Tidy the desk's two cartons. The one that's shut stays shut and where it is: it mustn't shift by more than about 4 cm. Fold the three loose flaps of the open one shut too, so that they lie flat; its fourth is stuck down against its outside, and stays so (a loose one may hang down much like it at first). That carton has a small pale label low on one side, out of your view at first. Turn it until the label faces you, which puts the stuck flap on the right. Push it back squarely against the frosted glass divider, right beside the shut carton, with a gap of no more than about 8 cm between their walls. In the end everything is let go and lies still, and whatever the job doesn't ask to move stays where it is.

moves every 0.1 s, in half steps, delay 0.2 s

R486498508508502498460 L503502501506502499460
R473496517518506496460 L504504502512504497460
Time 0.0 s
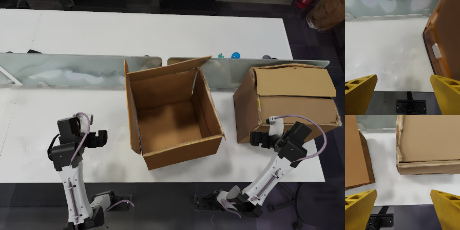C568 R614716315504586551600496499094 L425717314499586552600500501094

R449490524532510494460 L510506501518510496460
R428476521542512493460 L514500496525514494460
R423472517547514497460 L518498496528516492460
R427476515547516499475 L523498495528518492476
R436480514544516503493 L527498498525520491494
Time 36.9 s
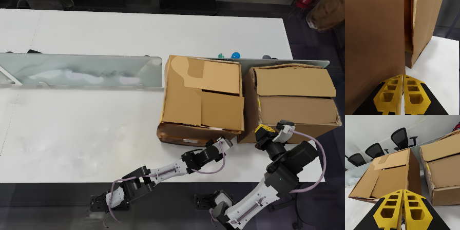C568 R595683315483537591594535503000 L580748315577535554556502417000

L492500514500494500500
L492500514500494500500
L495500519502492499500
L500500523502490499500
L502500522502490499500
L504500521502492499500
L506500517502492499500
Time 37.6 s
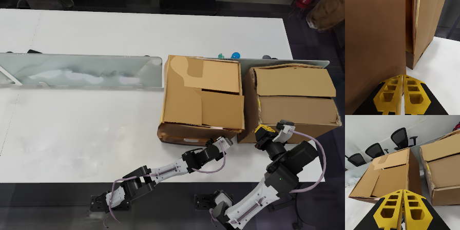C568 R595683315483537591594535503000 L581748317576534556559503419000

L508500516503494498500
L511500514503494498500
L512502512502494499500
L514502510501496497500
L512502512502494496500
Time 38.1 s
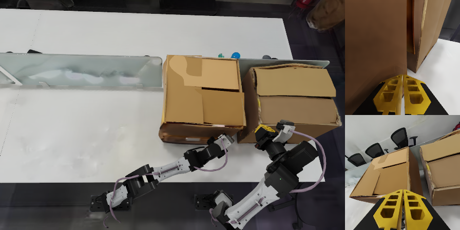C568 R595683315483537591594535503000 L583748320574532559561504421000

L512502512503494498500
L513504513503494498500
L511502514502494499500
L511502514502494499500
L509502515503492498500
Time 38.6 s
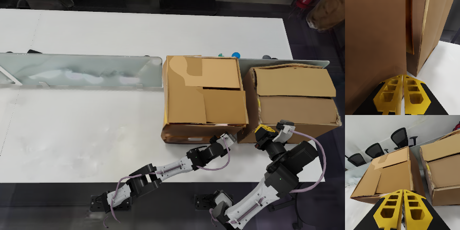C568 R595683315483537591594535503000 L586748322574529560562504422000

L506504517502492499500
L504504521502492499500
L501504525502492499500
L500504526502492499500
L500500500500500500500
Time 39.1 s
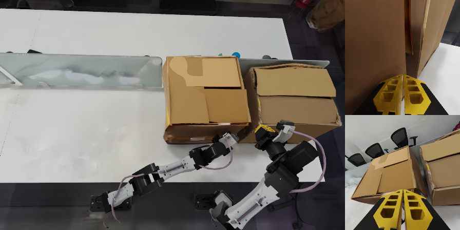C568 R595683315483537591594535503000 L589748323574528561563504422000

L500500500
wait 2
L490492476
L480482449497502499500
R501500502500500500540 L469478423496504500540
R501500502500500500540 L468462398496508498540
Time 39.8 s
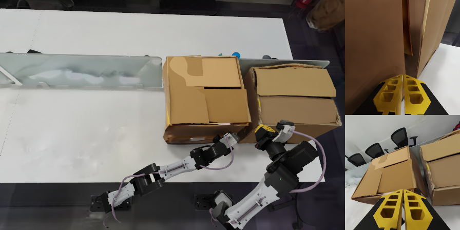C568 R595683315483537591594535503000 L589749323573528562564505423000

R501500502500500500540 L473442387496510493540
R501500502500500500540 L481442404496510490540
R503500501500500500540 L491450398494514490540
R501500502500500500526 L494462395495516491526
R501500502500500500511 L495470400493516493511
